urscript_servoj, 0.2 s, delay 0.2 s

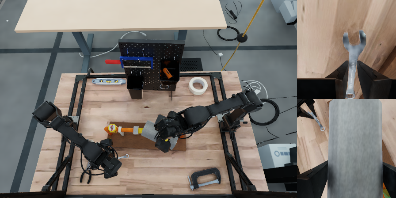R joints 17 95 87 -55 11 41, -91 -67 209, 5 48 -87, 90 -40 -17, 66. L joints -37 102 62 -44 -8 129, -180 182 45, 5 -17 -99, 97 24 1, 12. Camera -314 -31 1029, 45 2 -89, 0 -100 -3
servoj([0.2995, 1.6565, 1.5202, -0.9539, 0.1893, 0.7222]) # right
rq_move(45) # right
servoj([-0.6387, 1.7733, 1.0861, -0.7604, -0.1475, 2.2541]) # left
rq_move(218) # left

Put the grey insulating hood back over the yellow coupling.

servoj([0.2327, 1.7345, 1.6427, -1.0074, 0.1472, 0.5687]) # right
rq_move(89) # right
rq_move(255) # left
